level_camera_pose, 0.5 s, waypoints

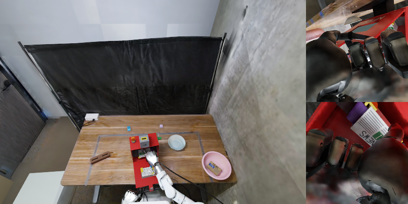R -43 1190 569, -34 72 61, 19 69 -70, 85, tips -8 -110 247, -8 -211 247, 13 -140 144, 30 -147 140, 45 -146 122. L -72 1266 304, 63 53 57, -7 -69 72, 13, tips -36 147 235, -37 168 234, -17 145 148, 0 151 137, 18 158 128. Camera 1340, 0 71 71, 100 -1 0
R489798392466572561519569430085t500500500i500500500m500500500r500500500l500500500 L482817326563553557493431572013t500500500i500500500m500500500r500500500l500500500

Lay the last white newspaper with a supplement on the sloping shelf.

R492797379466572560518568429088 L481817327563553557493431572000
